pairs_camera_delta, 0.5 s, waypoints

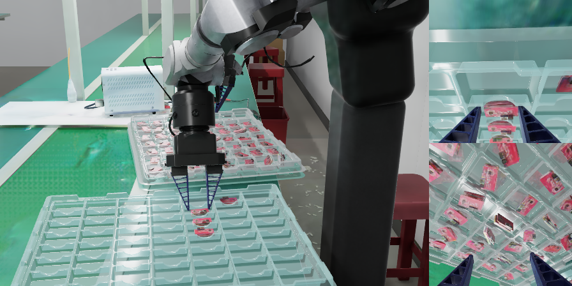R -17 -93 1394, -15 98 11, 79 19 -58, 58. L -33 126 1083, 5 100 -3, 99 -4 13, 40. Camera 464, 0 -95 -32

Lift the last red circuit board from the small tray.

R: position x=+0 y=+0 z=+0 rotation rx=+0.0 ry=+0.0 rz=+0.1 grip=+1 | L: position x=+0 y=-24 z=-8 grip=-1
